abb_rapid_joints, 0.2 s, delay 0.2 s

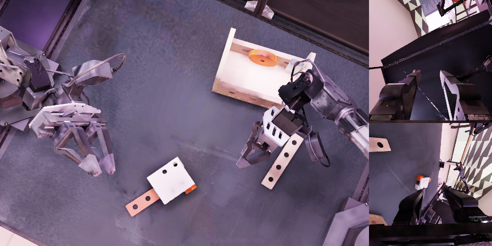R joints -35 10 19 50 87 136, 52 -116 173, -78 23 -59, -60 2 80, 46. L joints -3 -33 44 47 -29 -113, -97 96 431, -38 -91 18, 32 -31 -90, 33. Camera -109 -52 1212, 16 8 -98, 43 -91 0
T_ROB_R: MoveAbsJ [-35.1,10.2,19.1,49.7,86.6,136.4], vmax, fine, tool0;
T_ROB_R: g_MoveTo 46.4;
T_ROB_L: MoveAbsJ [-2.6,-33.4,44.1,47.5,-28.6,-113.1], vmax, fine, tool0;
T_ROB_L: g_MoveTo 33.1;

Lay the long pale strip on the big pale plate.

T_ROB_R: MoveAbsJ [-27.9,7.5,25.8,31.8,77.5,129.8], vmax, fine, tool0;
T_ROB_R: g_MoveTo 46.0;
T_ROB_L: g_MoveTo 34.0;
